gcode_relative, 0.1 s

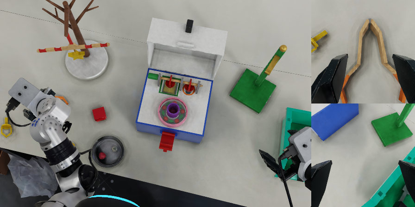R 288 -295 140, 56 54 -63, 68 -73 -2, 81. L 308 310 51, 28 61 -74, 91 -41 1, 56. Camera 74 -52 946, 30 6 -95, 18 -98 0

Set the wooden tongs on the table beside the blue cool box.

T1 G91 G1 X0.0 Y0.0 Z0.0 A0.0 B0.0 C0.0 S81.5
T2 G91 G1 X-0.5 Y-0.3 Z-0.9 A-0.1 B0.5 C1.2 S56.6
